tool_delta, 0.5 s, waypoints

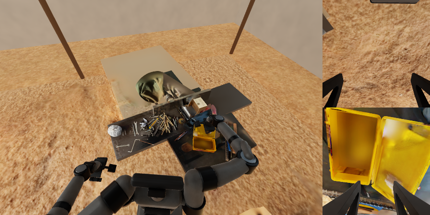R 350 958 565, 0 100 -1, -3 1 100, 44. L -370 962 264, 0 100 1, -6 1 -100, 89. Camera 1102, 0 77 64, 100 -1 0

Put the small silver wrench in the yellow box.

R500472488499500500501 L500500500
